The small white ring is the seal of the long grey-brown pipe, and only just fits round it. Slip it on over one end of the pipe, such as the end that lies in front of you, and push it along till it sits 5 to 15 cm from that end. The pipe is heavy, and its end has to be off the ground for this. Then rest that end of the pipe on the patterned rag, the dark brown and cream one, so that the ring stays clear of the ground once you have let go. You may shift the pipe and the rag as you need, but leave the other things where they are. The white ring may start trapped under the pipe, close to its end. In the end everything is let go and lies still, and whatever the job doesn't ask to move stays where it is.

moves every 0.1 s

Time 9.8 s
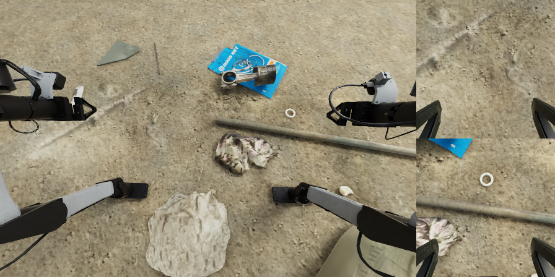C573 R610610304497590543600503500098 L392604309498589546600502501098

R500513508497495499500
R501525516495490498500
R501531519494488497500
R500534520493485497495
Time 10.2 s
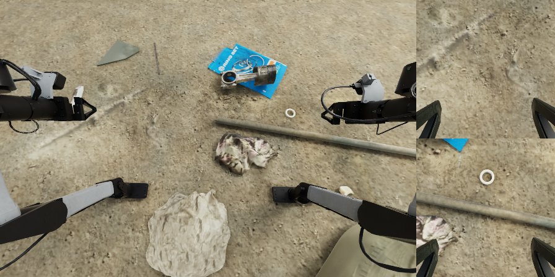C573 R611617308496593537600502506097 L392604309498589546600502501098

R500533521494484496495
R498530520495484497500
R498532520494483497500
R498533521494482497500
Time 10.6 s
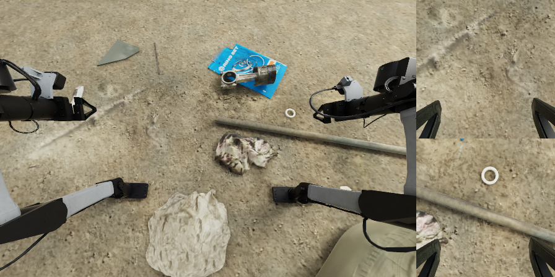C573 R612627315494595530598500520094 L392604309498589546600502501098

R498531520495484497500
R498533520494483497495
R498534521494483496495
R499531520494484497500
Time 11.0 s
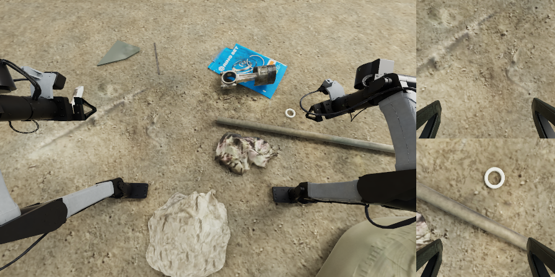C573 R612639321492597521594500535090 L392604309498589546600502501098

R500532520494483496500
R501532523495483496500
R501527523497484496500
R502526525497483496495
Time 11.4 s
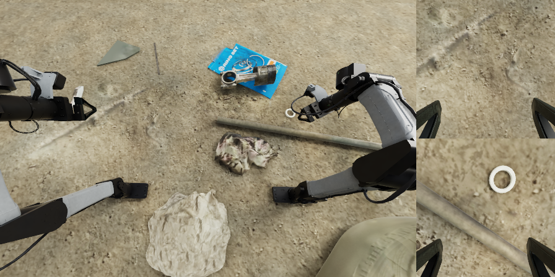C573 R612651325491599510587503549089 L392604309498589546600502501098

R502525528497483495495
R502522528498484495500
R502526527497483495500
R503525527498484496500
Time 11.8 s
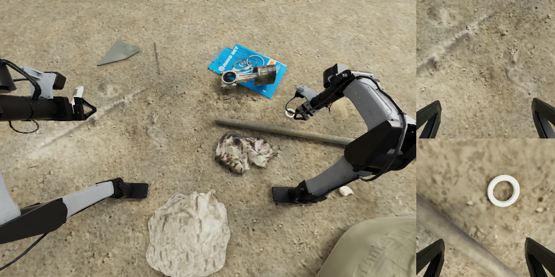C573 R613661332493600502579504561086 L392604309498589546600502501098

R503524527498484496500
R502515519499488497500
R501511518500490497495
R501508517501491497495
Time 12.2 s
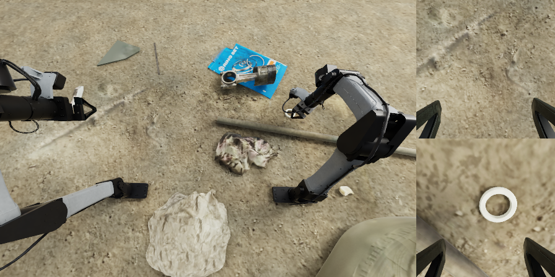C573 R614667336496600498572505570082 L392604309498589546600502501098

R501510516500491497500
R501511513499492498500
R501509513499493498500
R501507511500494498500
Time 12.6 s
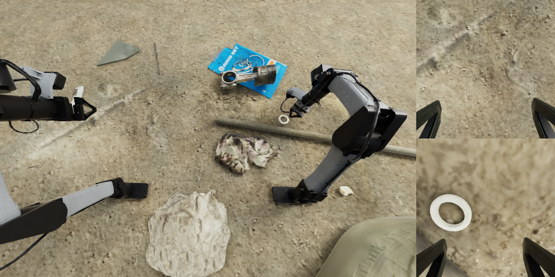C573 R614671339497600496567505574081 L392604309498589546600502501098

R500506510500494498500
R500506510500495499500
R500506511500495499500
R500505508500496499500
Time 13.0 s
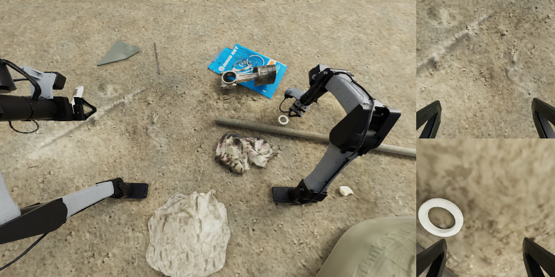C573 R614673341498600495565505576081 L392604309498589546600502501098

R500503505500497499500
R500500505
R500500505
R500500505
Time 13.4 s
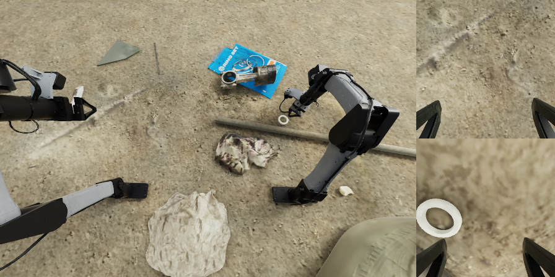C573 R615674342498600495564505577081 L392604309498589546600502501098

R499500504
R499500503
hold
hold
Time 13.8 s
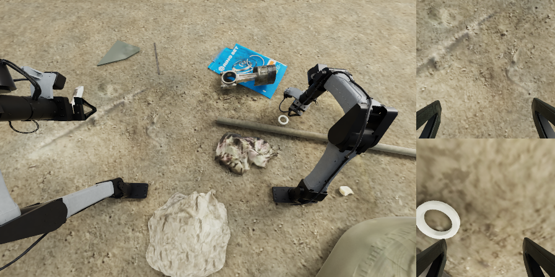C573 R614674343499600495563505578081 L392604309498589546600502501098

hold
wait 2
R495502495500507500500
R489504490500514500500
R484507483499521500500
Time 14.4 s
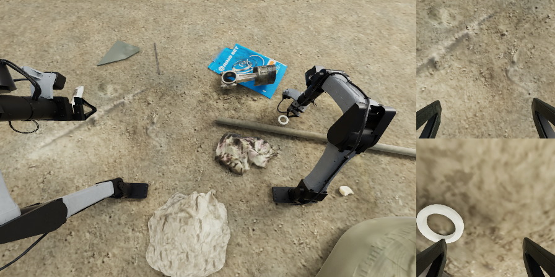C573 R612677341498600492567507574081 L392604309498589546600502501098

R482503481500525500500
R484494484503528500500
R485489486505529499500
R486489487505528499495
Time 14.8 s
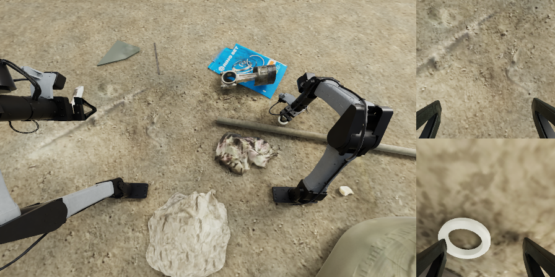C573 R606680335498600491582507557080 L392604309498589546600502501098

R487492487504526499495
R490493489504522500500
R494495493504516500500
R497495497504511500500
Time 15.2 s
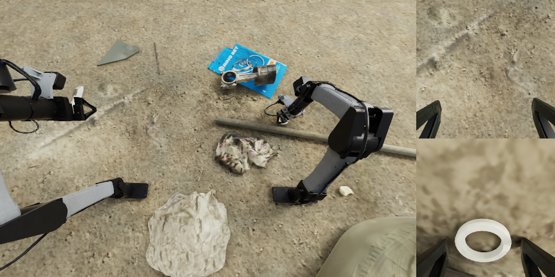C573 R603682332497600491591506542077 L392604309498589546600502501098

R498496498504507500500
R499498498503505500500
R499501497503504500500
R498503497502503500500
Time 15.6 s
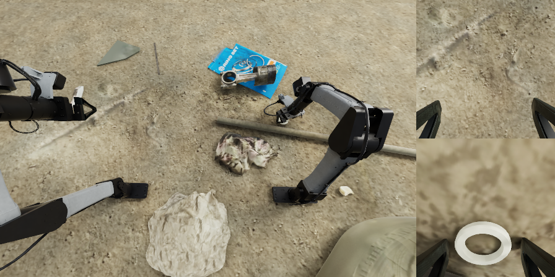C573 R602682333498600493592504538077 L392604309498589546600502501098

R499502496502503500500
R499502495
R499502495
R500502495
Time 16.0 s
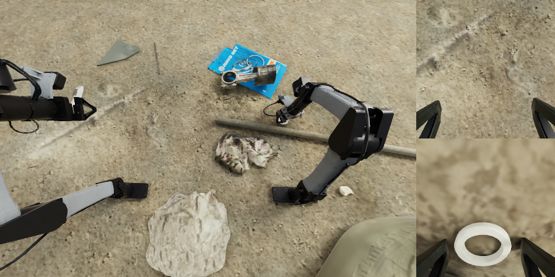C573 R602682333499600494592503538077 L392604309498589546600502501098

R500502495
R500502495
R500502495
R499502495
R500502495501502501460
R500502495501502501460
R499502494500502501460
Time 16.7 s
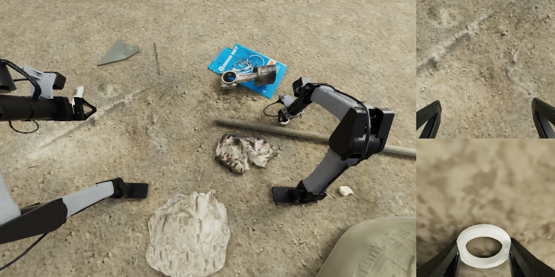C573 R603682333499600496592502538052 L392604309498589546600502501098

R499502493499502501460
R499502494499502501460
R499502494499502501460
R499502494
R499502494
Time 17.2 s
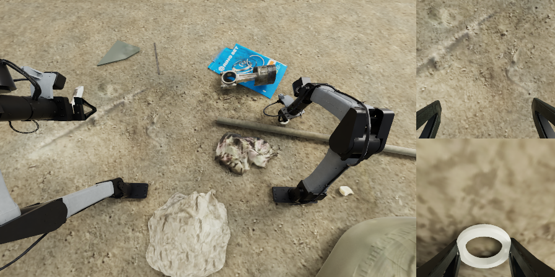C573 R603682333499600496593502538052 L392604309498589546600502501098

R497486494
R496471495
R494457499
R491443512506500501490
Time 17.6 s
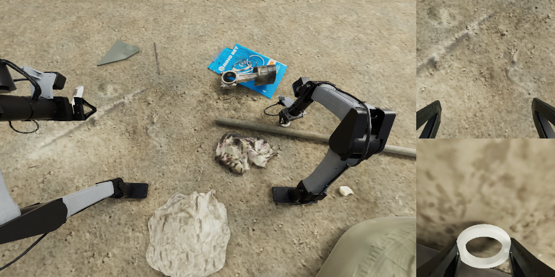C573 R602678329499599488593506537052 L392604309498589546600502501098

R480446512509498502490
R469454507510497502490
R473468503508498502490
R469477499506497502490
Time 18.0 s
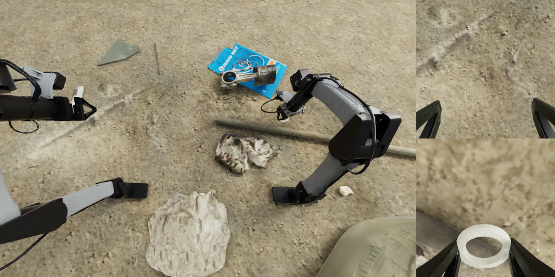C573 R593668330499600492591504542052 L392604309498589546600502501098

R466483495505497503490
R461485491505496503490
R469487491504497503490
R469488492505498503490
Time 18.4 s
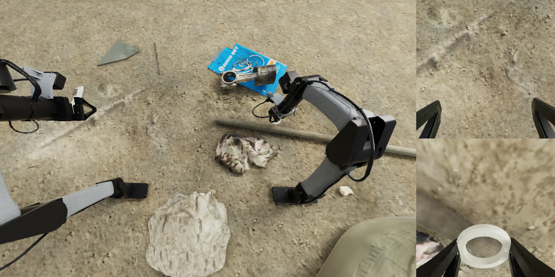C573 R583667326499600493588505548052 L392604309498589546600502501098

R466489492505497503490
R461489490505497503490
R468488493505497503490
R468488492505498503490
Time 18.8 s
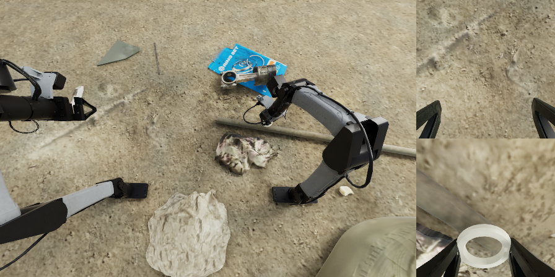C573 R572668323499600494585504553053 L392604309498589546600502501098

R466489492505498503490
R461489490505497503490
R469489492504497503490
R470489492504498503490
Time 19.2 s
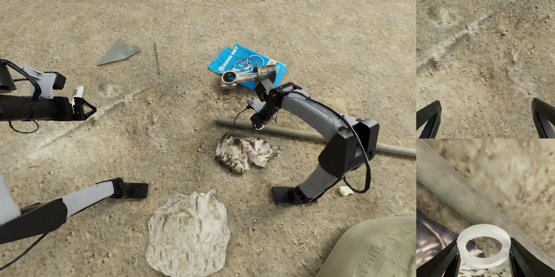C573 R561668319498600495581504558053 L392604309498589546600502501098

R466489492505497504490
R461490492505497504490
R468490493504497503490
R468490494504498503490
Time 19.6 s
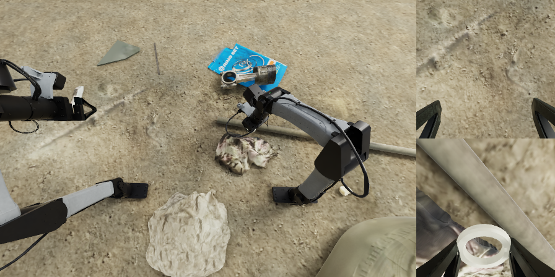C573 R550668315498600496578504563053 L392604309498589546600502501098

R464490495504497504490
R458490496505497504490
R465492499504497504490
R465496498503498503490
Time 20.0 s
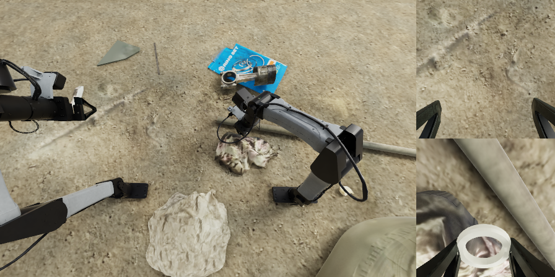C573 R540666312496600499574504567053 L392604309498589546600502501098

R462498497502497503490
R457497496503497503490
R465496496503497503490
R466496496502497503490
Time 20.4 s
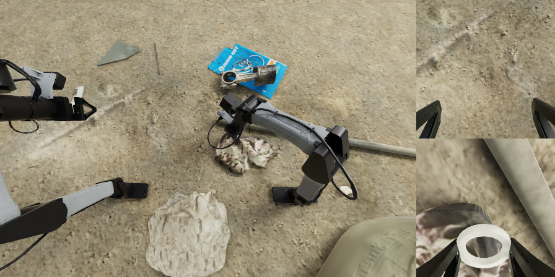C573 R528667308495600500569504572053 L392604309498589546600502501098

R463496496502497503490
R458497494502496502490
R468498493502497501490
R467498493502497501490
